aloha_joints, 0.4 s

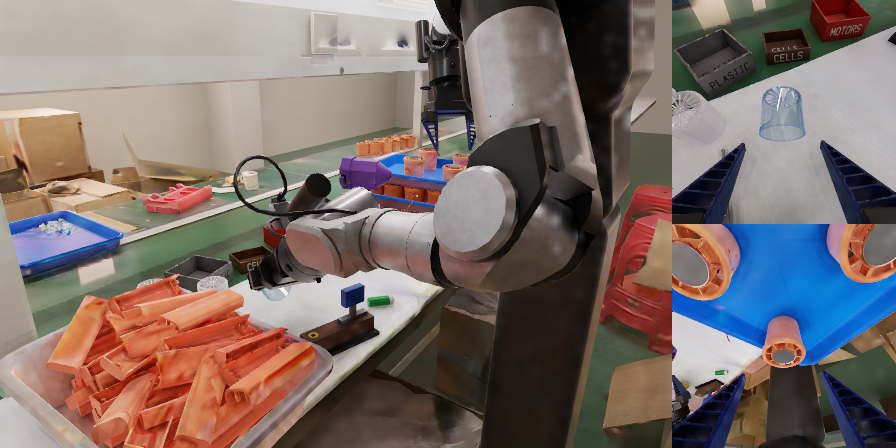R joints -30 -73 11 -104 -99 106 -13, 258 -308 230, -23 24 -94, -71 -70 -1, 81. L joints 16 32 -11 -114 39 31 109, 352 209 50, 72 -36 -60, -45 -89 0, 81. Camera -192 761 439, 57 -75 -34, -80 -60 -1
[0.276, 0.559, -0.187, -1.983, 0.687, 0.535, 1.899, 0.78, -0.523, -1.281, 0.199, -1.811, -1.728, 1.846, -0.226, 0.78]

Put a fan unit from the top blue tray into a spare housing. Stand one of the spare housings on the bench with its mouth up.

[0.192, 0.508, -0.217, -1.871, 0.664, 0.518, 1.913, 0.78, -0.502, -1.325, 0.350, -1.841, -1.722, 1.678, -0.247, 0.73]
